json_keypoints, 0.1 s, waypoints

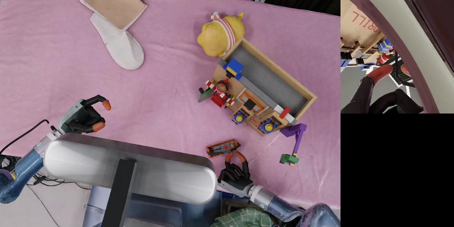R 334 -234 58, 92 35 18, -9 63 -77, 15, tips 28 106 110, 23 119 137, 4 69 73, -14 77 67, -32 79 67. L 334 159 311, 9 -91 42, 95 -4 -30, 37, tips -17 91 121, -3 124 150, 7 71 81, 25 77 72, 45 80 77. Camera 228 -36 1111, 18 4 -98, 20 -98 0
{"right": {"points": [223.5, -275.9, 36.1, 335.3, -244.9, 71.2, 332.2, -223.0, 44.7], "thumb": [28.2, 106.3, 109.9], "index": [22.6, 118.7, 136.6], "middle": [3.6, 68.9, 73.3], "ring": [-13.6, 77.4, 67.5], "little": [-32.5, 79.4, 67.4]}, "left": {"points": [324.0, 267.7, 261.5, 361.9, 157.8, 302.8, 307.1, 160.4, 319.9], "thumb": [-17.3, 91.4, 121.5], "index": [-2.7, 124.1, 149.9], "middle": [7.0, 71.4, 80.7], "ring": [24.7, 76.8, 71.6], "little": [45.1, 79.7, 77.1]}}

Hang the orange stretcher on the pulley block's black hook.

{"right": {"points": [230.1, -272.4, 38.1, 342.5, -243.7, 74.7, 339.0, -218.4, 43.9], "thumb": [28.1, 106.7, 109.1], "index": [22.6, 117.9, 136.4], "little": [-32.5, 79.4, 67.3]}, "left": {"points": [324.3, 267.8, 261.4, 363.3, 157.9, 302.6, 306.2, 160.6, 320.4], "thumb": [-17.4, 92.0, 120.7], "index": [-2.6, 123.0, 149.6], "ring": [24.7, 76.8, 71.7]}}
